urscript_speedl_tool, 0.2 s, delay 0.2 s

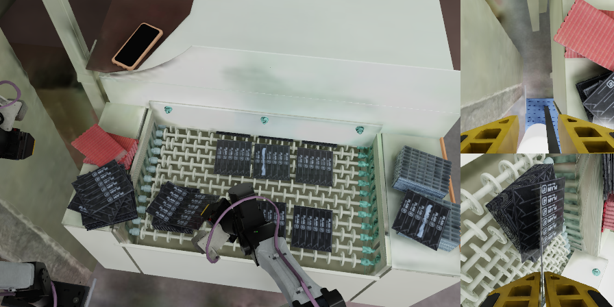R -59 972 399, -65 63 43, -54 -78 33, 2. L -491 795 501, 6 90 44, 99 1 -15, 29. Camera 1213, 0 86 52, 100 0 0

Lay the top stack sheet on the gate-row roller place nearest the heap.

speedl(in_tool([0.000, 0.000, 0.000, 0.00, 0.00, 0.00]), a=5) # right
rq_move(255) # right
speedl(in_tool([0.000, 0.000, 0.000, 0.00, 0.00, 0.00]), a=5) # left
rq_move(175) # left
